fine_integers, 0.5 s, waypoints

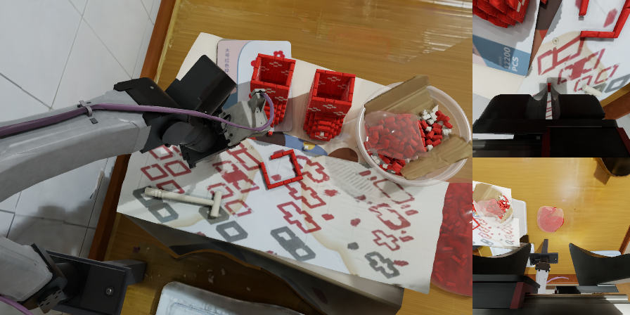R 272 -451 320, 47 -3 -88, -1 -100 2, 87. L 281 193 17, 11 -26 -96, -88 -48 2, 6. Camera 132 49 639, 23 14 -96, 19 -98 -9
27244,-45113,32026,30211,-116,7635,8700,28106,19302,1677,25428,-15088,3438,612

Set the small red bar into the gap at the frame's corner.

27246,-45112,32035,30209,-119,7641,8700,29071,16837,5798,25416,-15106,3727,0
